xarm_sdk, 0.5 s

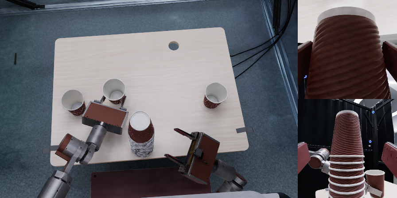R 283 -77 228, 36 79 50, 91 -42 0, 83. L 518 125 77, 86 -28 -42, 32 95 4, 70. Camera 66 16 1169, 37 -2 -93, -6 -100 0
right.set_servo_cartesian([283.4, -77.0, 228.3, 0.5, -60.2, -115.1])
right.set_gripper_position(844)
left.set_servo_cartesian([518.0, 125.3, 77.2, 174.1, 65.0, 155.7])
left.set_gripper_position(709)

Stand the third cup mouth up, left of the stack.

right.set_servo_cartesian([283.4, -77.0, 228.2, 0.4, -60.1, -114.9])
right.set_gripper_position(850)
left.set_servo_cartesian([493.2, 140.1, 40.4, 179.6, 59.8, 165.0])
left.set_gripper_position(682)
